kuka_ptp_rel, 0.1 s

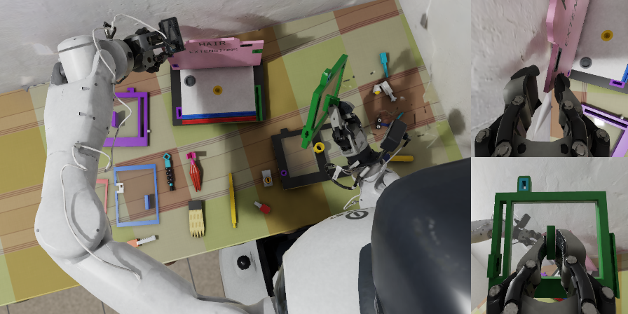R joints -110 -71 62 -110 -56 -12 -38, 341 -75 254, 85 31 42, 51 -64 -57, 11. L joints -2 -46 15 -57 63 -49 16, 579 252 198, 29 -57 -77, -94 -3 -33, 18. Camera 209 171 1185, 8 -1 -100, -25 -97 -1

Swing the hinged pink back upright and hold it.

R: PTP_REL {A1 -0.58, A2 0.30, A3 -0.48, A4 -0.16, A5 4.83, A6 -3.42, A7 1.10}
R: GRIP(0.0)
L: PTP_REL {A1 -0.26, A2 -0.05, A3 0.49, A4 0.00, A5 -0.28, A6 0.16, A7 0.13}
L: GRIP(17.7)
